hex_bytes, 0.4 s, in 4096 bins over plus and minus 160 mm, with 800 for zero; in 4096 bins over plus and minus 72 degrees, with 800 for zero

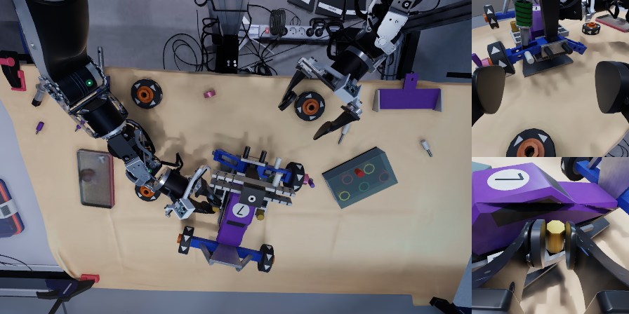R -67 566 -335, 75 20 -63, -64 -3 -77, 19. L 123 534 -111, -62 3 -78, -78 0 62, 89. Camera 679, -2 94 -34, 100 2 0

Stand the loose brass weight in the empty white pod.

80C7F57F57F28057F2FFF800800800800800800000
